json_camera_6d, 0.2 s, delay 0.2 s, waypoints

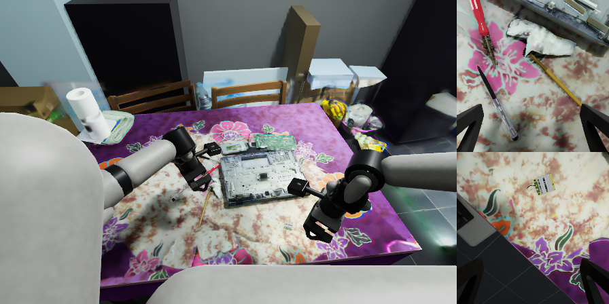R 237 189 603, -8 64 76, 59 -58 56, 89. L -104 92 753, 18 59 79, 57 59 -57, 90. Base. Camera 695, 0 -69 -72
{"right": {"position": [0.237, 0.189, 0.603], "rotation": [-0.802, -0.496, 0.332, 0.591, -0.583, 0.557], "gripper": 0.089}, "left": {"position": [-0.104, 0.092, 0.753], "rotation": [0.804, -0.548, 0.231, 0.568, 0.590, -0.574], "gripper": 0.090}, "base": [0.000, 0.000, 0.000]}

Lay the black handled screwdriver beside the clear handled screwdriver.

{"right": {"position": [0.237, 0.189, 0.603], "rotation": [-0.802, -0.499, 0.329, 0.592, -0.586, 0.553], "gripper": 0.089}, "left": {"position": [-0.103, 0.091, 0.753], "rotation": [0.801, -0.556, 0.222, 0.570, 0.594, -0.567], "gripper": 0.089}, "base": [0.020, -0.002, 0.000]}
